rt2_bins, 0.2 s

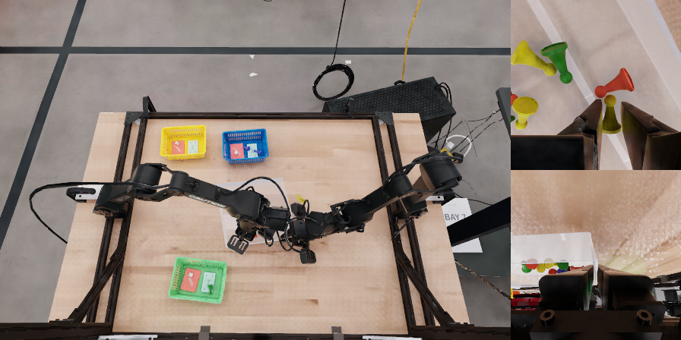R -96 -74 32, -12 77 -63, -99 -13 2, 2. L -63 30 15, 0 0 -100, -89 46 0, 9. Camera -315 5 1036, 41 1 -91, 1 -100 -1

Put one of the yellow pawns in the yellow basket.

0 128 128 128 128 128 128 255 128 128 137 128 128 128 255
